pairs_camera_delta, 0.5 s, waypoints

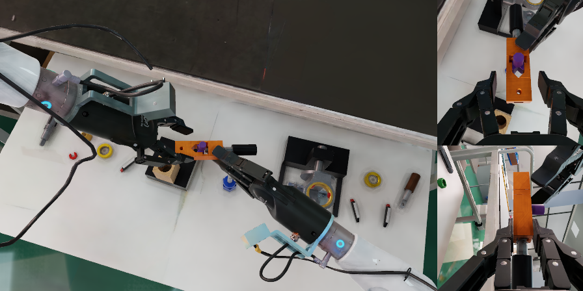R 0 19 682, -80 -58 16, 11 -39 -91, 22. L -60 -1 659, 63 26 73, 6 92 -38, 52. Camera 931, 0 -35 -94

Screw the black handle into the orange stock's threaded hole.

R: position x=+0 y=+0 z=+0 grip=-22 | L: position x=+11 y=+7 z=+16 rotation rx=-0.3 ry=-0.3 rz=+0.0 grip=-1
